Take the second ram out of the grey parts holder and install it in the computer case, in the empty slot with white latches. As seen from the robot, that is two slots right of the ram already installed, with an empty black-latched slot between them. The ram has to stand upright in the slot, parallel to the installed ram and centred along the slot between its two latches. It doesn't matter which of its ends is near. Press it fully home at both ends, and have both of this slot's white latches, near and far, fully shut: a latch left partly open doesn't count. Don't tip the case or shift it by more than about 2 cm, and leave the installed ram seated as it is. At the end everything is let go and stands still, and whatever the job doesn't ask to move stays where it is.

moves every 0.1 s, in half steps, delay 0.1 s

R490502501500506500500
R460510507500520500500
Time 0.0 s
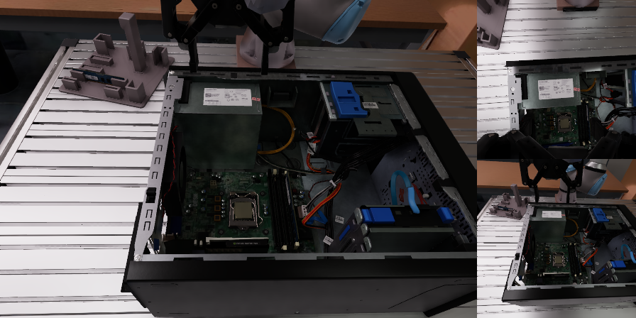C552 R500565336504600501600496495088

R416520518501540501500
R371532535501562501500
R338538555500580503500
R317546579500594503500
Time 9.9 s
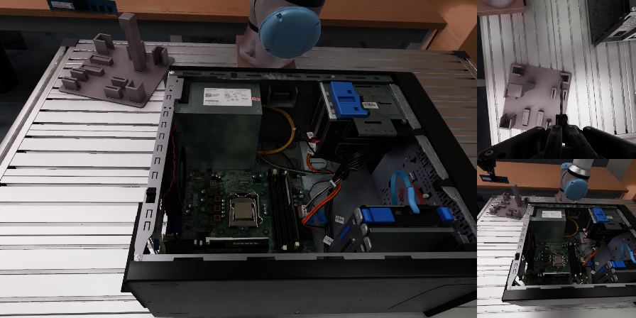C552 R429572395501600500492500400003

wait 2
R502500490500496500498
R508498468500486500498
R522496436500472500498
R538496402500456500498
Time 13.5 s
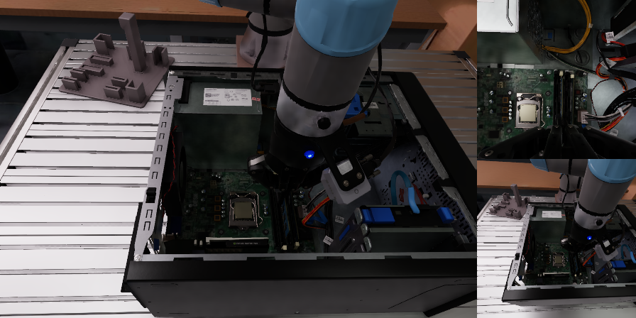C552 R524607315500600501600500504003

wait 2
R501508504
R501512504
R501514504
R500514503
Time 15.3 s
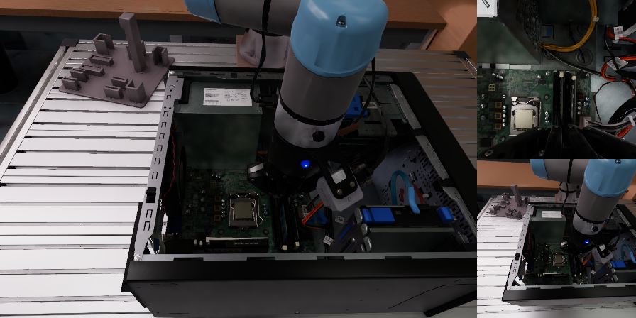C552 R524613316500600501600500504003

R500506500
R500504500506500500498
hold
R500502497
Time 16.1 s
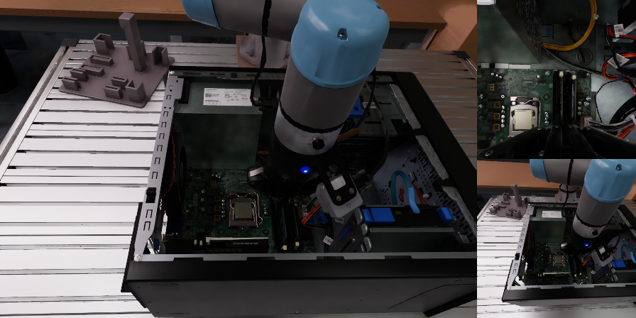C552 R524614315500600503600500503003

R500502497
R499502499497500500498
hold
R500504500494500500498
hold
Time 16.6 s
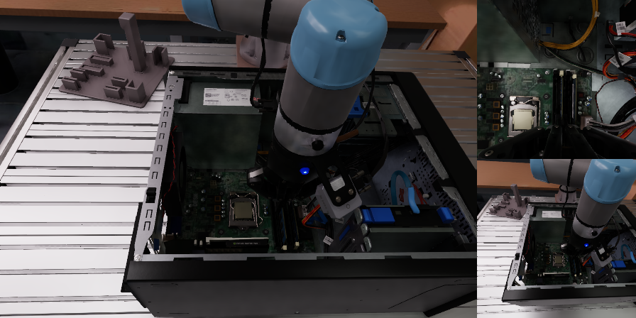C552 R524614315500600502600500503003

R500502500
R500504500
hold
hold
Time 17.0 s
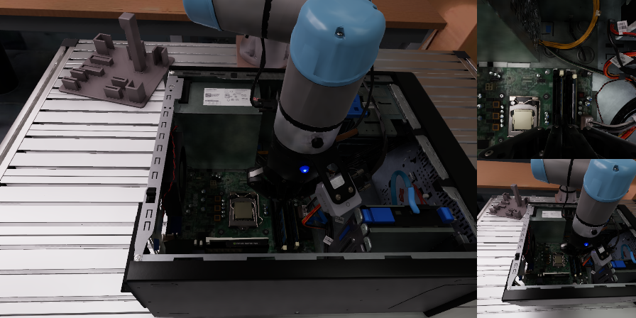C552 R524615315500600501600500503003

hold
hold
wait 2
R500500500500500500514
R500498500500500500506
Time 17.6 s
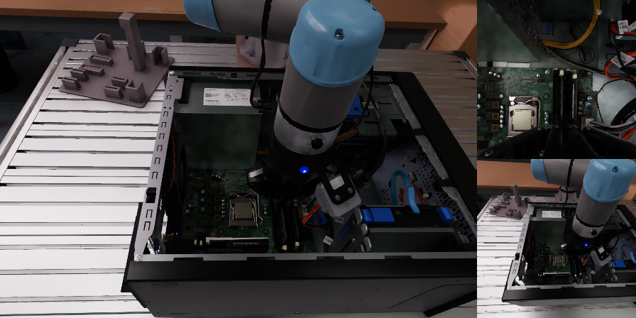C552 R524615315500600501600500503003

R500490503500500500506
R500482506
R500474506
R498472507503500500500
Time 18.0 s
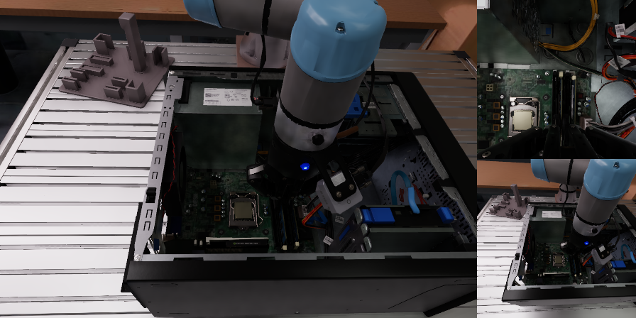C552 R524613316500600501600500503009

R498478504
R498484504
R496492501
R493494501
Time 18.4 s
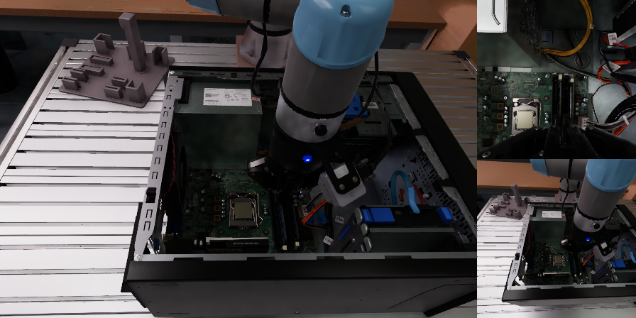C552 R524610317500600502600500503009

R492498500
R492500500
R492500500
R492500500
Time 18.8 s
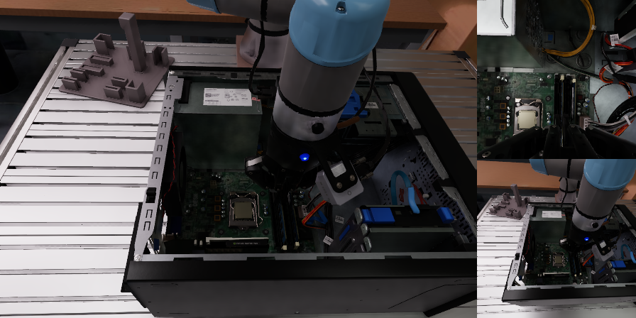C552 R523610316500600502600500503009

R493500501
R496502501
R497504500
R500504500
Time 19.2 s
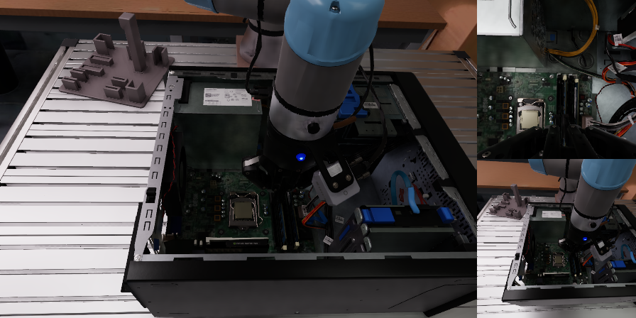C552 R522610316500600502600500503009

R499504501
R499504501
R499504501
R500504500
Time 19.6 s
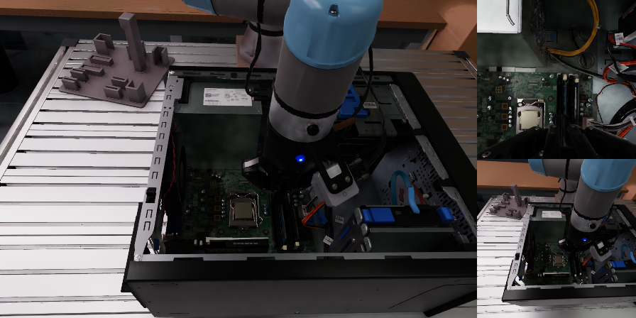C552 R522611316500600502600500503009

R499504501
R499506501
R499506501
R500506503
R500504503
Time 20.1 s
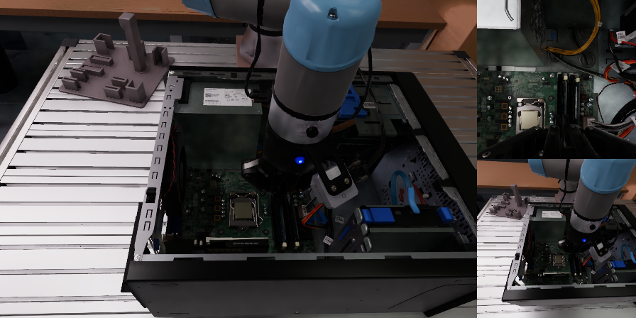C552 R522611316500600502600500503009

R500504503
R500504503
R500504503
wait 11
R499486493
R498444472
R501384448499500501500
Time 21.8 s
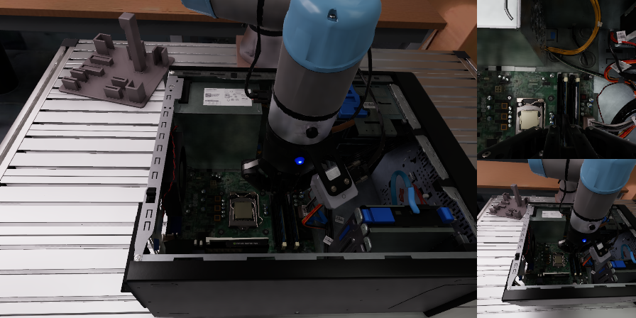C552 R522609315500600502600499503009

R505332435
R512312442
R514326462497502500500
R512376481
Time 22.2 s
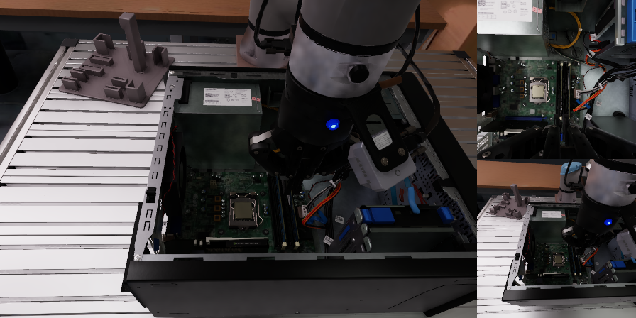C552 R523578305500600501600500503009

R506438495
R503482497
hold
hold
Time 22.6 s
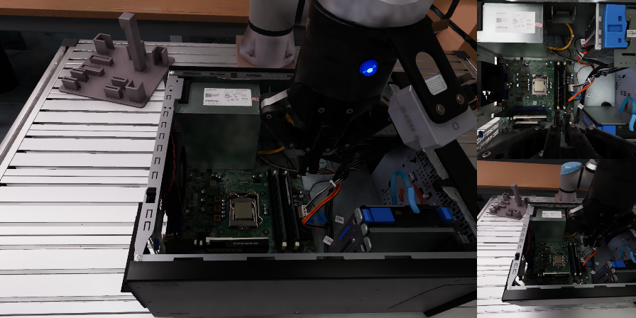C552 R524571304500600500600500503009

hold
hold
hold
hold
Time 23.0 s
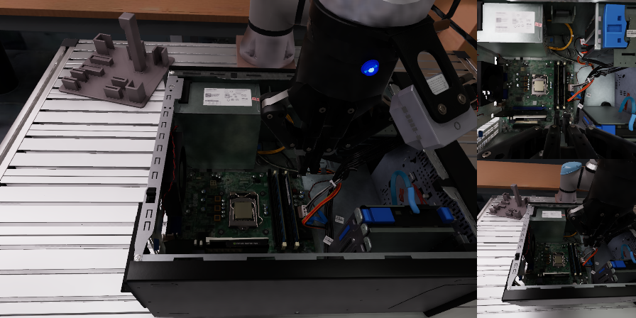C552 R524571304500600500600500503009

hold
hold
hold
hold
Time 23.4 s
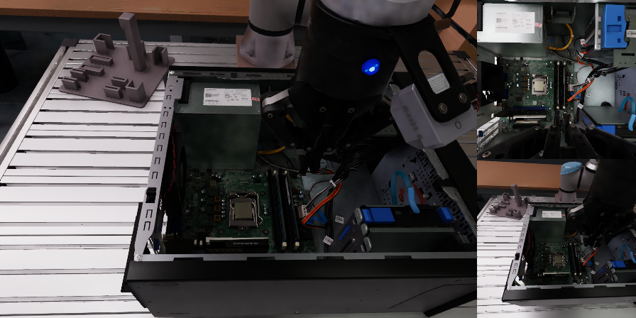C552 R524571304500600500600500503009

hold
hold
hold
hold
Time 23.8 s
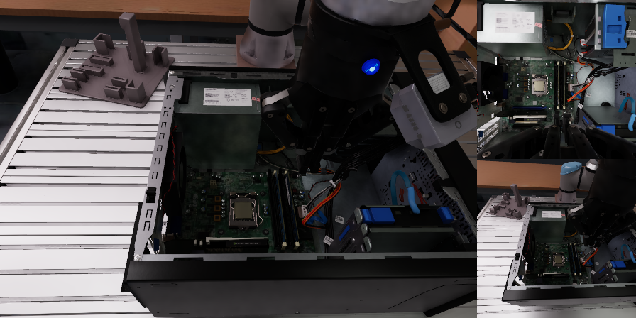C552 R524571304500600500600500503009

done
